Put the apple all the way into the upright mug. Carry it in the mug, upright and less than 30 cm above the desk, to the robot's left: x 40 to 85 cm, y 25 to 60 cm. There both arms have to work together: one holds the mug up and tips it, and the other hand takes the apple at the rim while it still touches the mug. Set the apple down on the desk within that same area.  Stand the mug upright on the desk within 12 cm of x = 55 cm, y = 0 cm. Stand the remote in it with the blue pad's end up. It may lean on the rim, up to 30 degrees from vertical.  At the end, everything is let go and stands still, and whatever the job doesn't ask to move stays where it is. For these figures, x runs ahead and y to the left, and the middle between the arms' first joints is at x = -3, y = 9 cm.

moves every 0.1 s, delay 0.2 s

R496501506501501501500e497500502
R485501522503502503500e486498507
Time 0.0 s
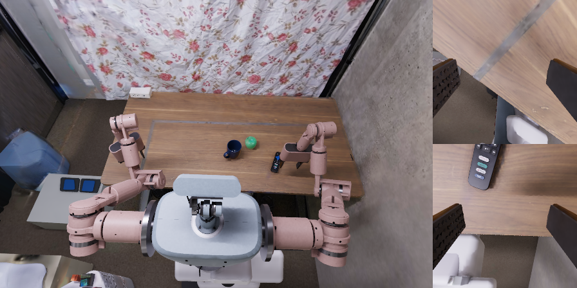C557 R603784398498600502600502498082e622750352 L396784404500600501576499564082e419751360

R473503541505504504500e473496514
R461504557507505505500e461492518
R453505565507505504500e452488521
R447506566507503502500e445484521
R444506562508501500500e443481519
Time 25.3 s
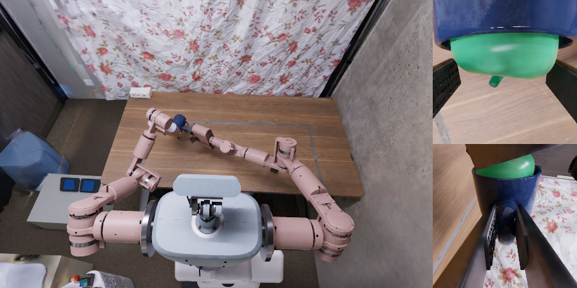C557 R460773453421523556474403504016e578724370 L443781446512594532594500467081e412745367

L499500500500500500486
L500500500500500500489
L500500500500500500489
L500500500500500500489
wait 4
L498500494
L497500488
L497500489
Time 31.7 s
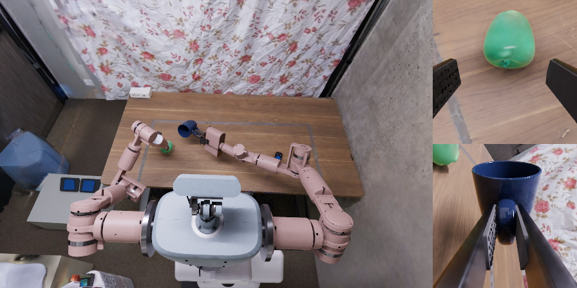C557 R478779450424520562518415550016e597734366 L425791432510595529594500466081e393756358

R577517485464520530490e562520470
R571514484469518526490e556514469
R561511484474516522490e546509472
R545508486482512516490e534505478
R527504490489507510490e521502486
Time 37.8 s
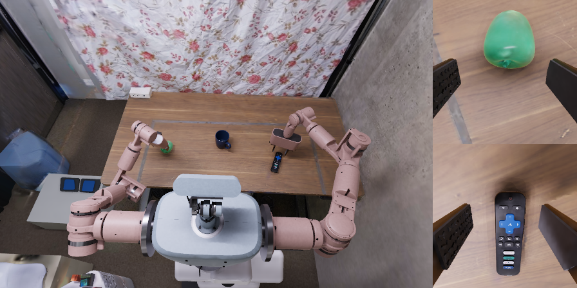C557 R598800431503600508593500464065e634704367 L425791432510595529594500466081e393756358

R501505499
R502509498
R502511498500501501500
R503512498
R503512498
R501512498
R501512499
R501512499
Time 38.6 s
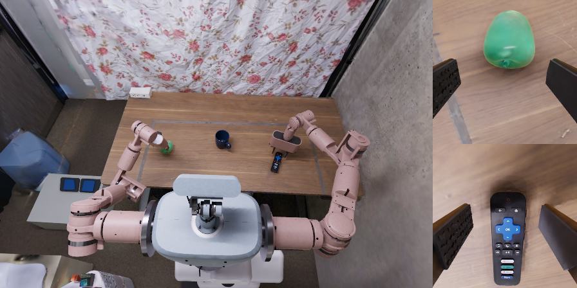C557 R599805430503600508593501463065e635707366 L425791432510595529594500466081e393756358

R500512500
R500512500
R500508500500500500465
R500503499500500500465
R500500500500500500484
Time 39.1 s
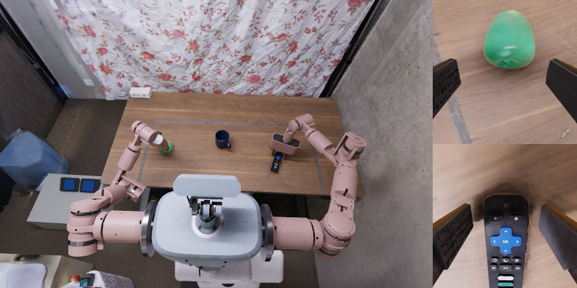C557 R600811430503600508593500463056e634710366 L425791432510595529594500466081e393756358

R500500500500500500490
R500500500500500500490
R500500500500500500490
R499488500
R499476500
R491467503505497500490
R482464506511494501490
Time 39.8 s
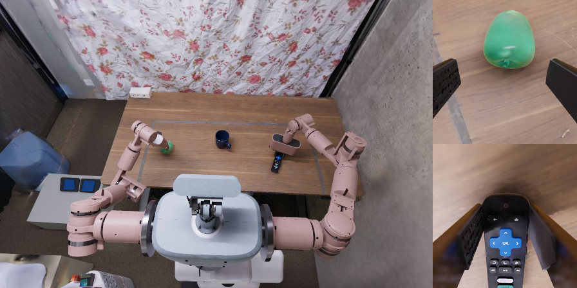C557 R600809429503600508593500463041e635709366 L425791432510595529594500466081e393756358

R477464507514492502490
R477465507515491503490
R475465507515491503490
R475464507515491502490
R474465507515491502490
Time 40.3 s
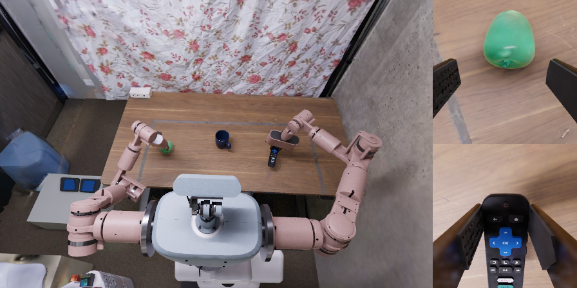C557 R589791432498596528596509474041e642700363 L425791432510595529594500466081e393756358

R474465507515491503490
R474465506515491503490
R474464507516491502490
R477468506514492502490
R480473505512493502490
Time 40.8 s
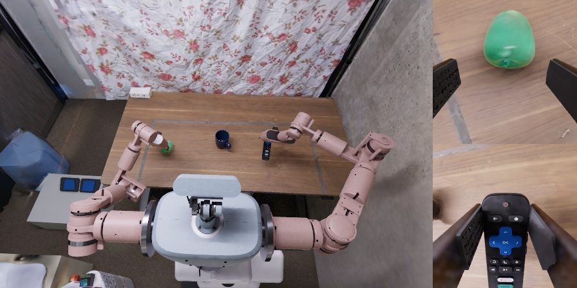C557 R576774436488585552598518493041e647695360 L425791432510595529594500466081e393756358

R489485503507497501490
R497495501
hold
hold
hold
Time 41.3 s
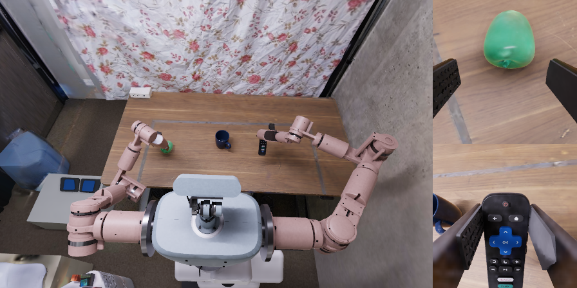C557 R570765438483577562598520503041e648693359 L425791432510595529594500466081e393756358

R495499502501498500490e499502501
R483499508503495502490e497508502
R467498515507491505490e493517504
R454497520511488506490e490527505
R444495522514485507490e486535505
R438493522517483508490e484541504
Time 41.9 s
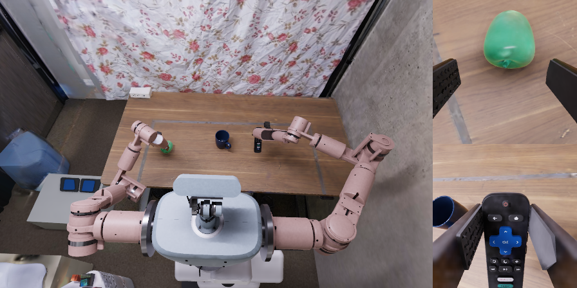C557 R560764443474571566596522514041e646698360 L425791432510595529594500466081e393756358

R437491519519483508490e482546501
R440490514520485508490e480550498
R445488510521486508490e480551493
R453490504522487507490e480550489
R462492500521490506490e481548486
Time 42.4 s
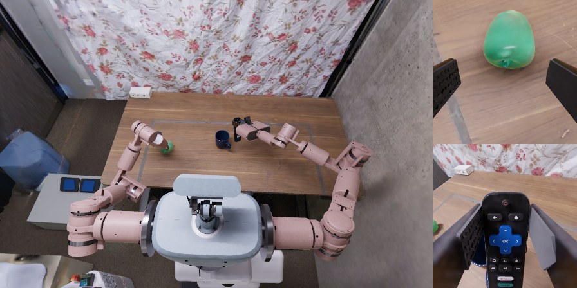C557 R530757454446541574584521550041e637719361 L425791432510595529594500466081e393756358

R470495496519493504490e482544484
R477497493517494503490e483538484
R484500492514496502490e487531485
R490501493510498502490e490522487
R494502495506498501490e494513492
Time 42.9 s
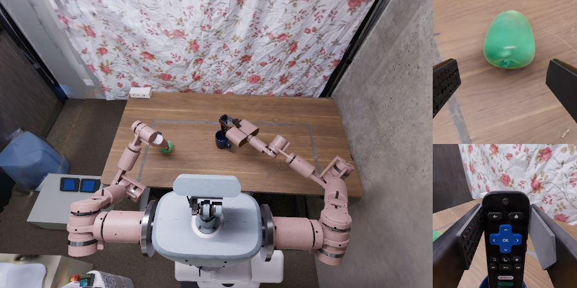C557 R513752454433510573574504567041e629740355 L425791432510595529594500466081e393756358

R498502498e498505497
hold
hold
hold
hold
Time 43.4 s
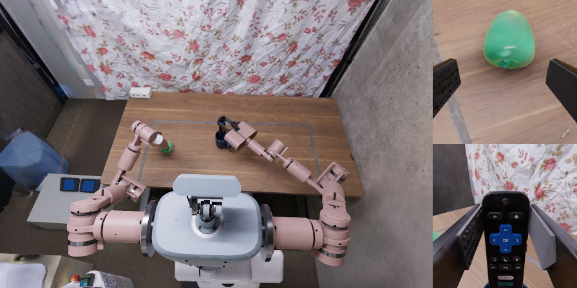C557 R511753453431504572572500569041e626746352 L425791432510595529594500466081e393756358

R500505499501501500490
R500510499502501500490
R500515499
R500515500
R500515500
R500510499
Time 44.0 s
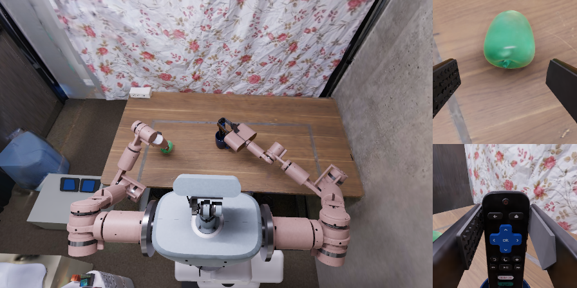C557 R511757453432503573573499568041e624749350 L425791432510595529594500466081e393756358

R500511499
R499513499
R500515500
R500511500
R499512499
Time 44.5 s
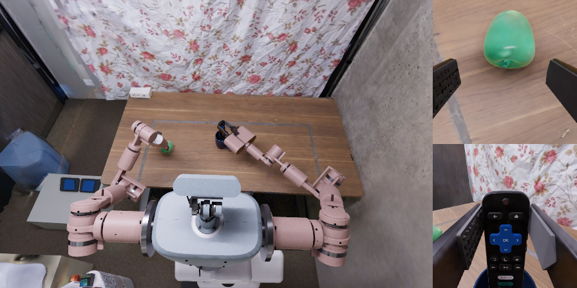C557 R511763453432502573573499568041e623751348 L425791432510595529594500466081e393756358

R499513499
R500516499
R500511500
R500511500
R499513500
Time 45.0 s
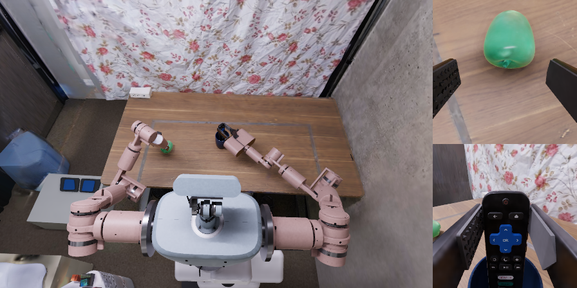C557 R511769453432503573573499568041e621753347 L425791432510595529594500466081e393756358

R499515500
R499512499
R500511499
R500513500
R500513500
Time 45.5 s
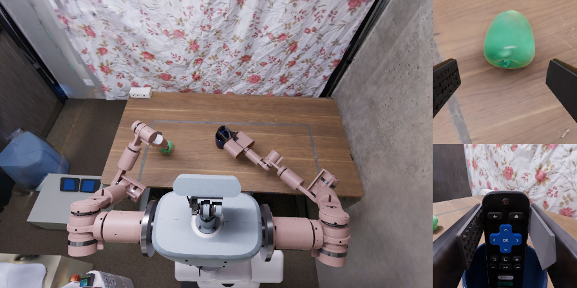C557 R511775453432502573573499568041e619755346 L425791432510595529594500466081e393756358

R499511499
R499506499500500500522
R500502500500500500522
R500500500500500500510
hold
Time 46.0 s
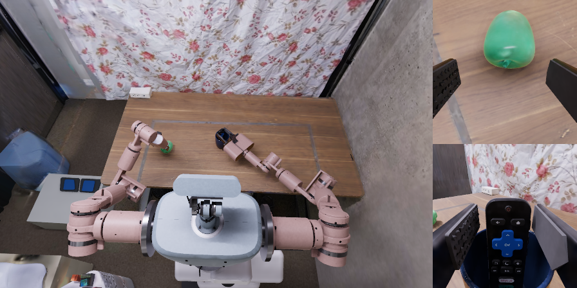C557 R511780453432502573573499568057e617756346 L425791432510595529594500466081e393756358

hold
hold
R504492496
R509484492
R514475487
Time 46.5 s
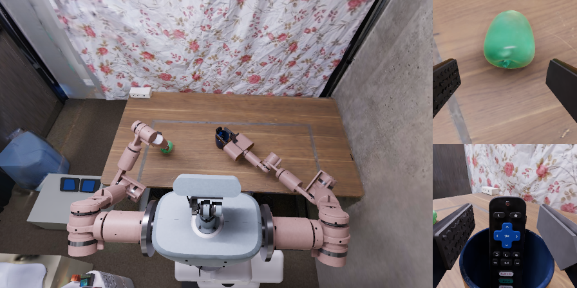C557 R511780452432503573573499568061e618756345 L425791432510595529594500466081e393756358

R517470484
R515474487
R513481490
R507491495
R502498499
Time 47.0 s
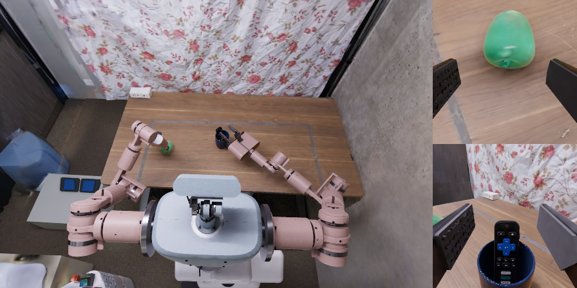C557 R517767446432502573573498568061e628754342 L425791432510595529594500466081e393756358

hold
hold
hold
hold
hold
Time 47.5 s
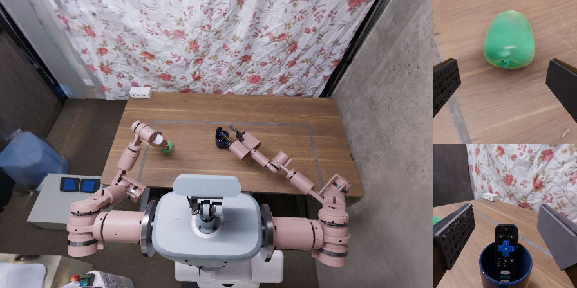C557 R518765445432502573573498569061e630754341 L425791432510595529594500466081e393756358

hold
hold
hold
hold
hold
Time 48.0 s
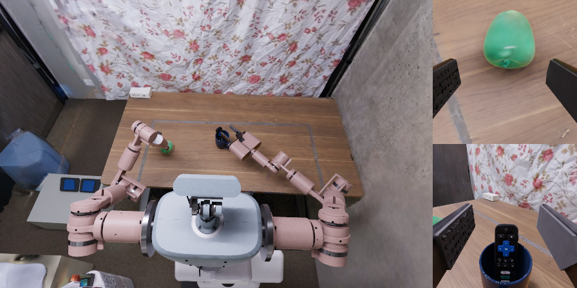C557 R518765445432502573573498569061e630754341 L425791432510595529594500466081e393756358

hold
hold
hold
hold
hold
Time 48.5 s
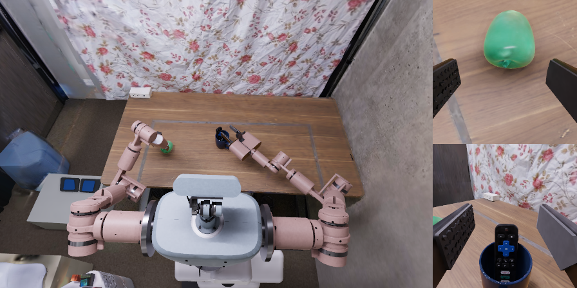C557 R518765445432502573573498569061e630754341 L425791432510595529594500466081e393756358

done
